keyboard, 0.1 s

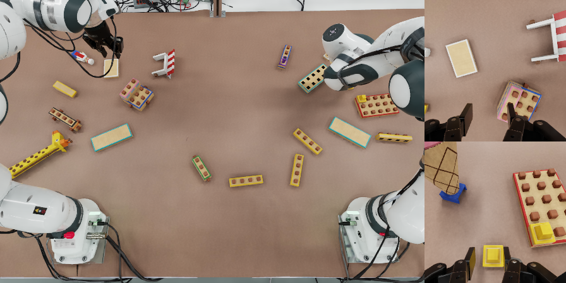R 581 996 649, 55 84 1, 2 0 -100, 41. L -395 837 669, 0 100 -1, 98 0 -18, 50. Camera 1038, -1 94 35, 100 1 0

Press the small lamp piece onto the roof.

R> a1 r1 x1 L> x1
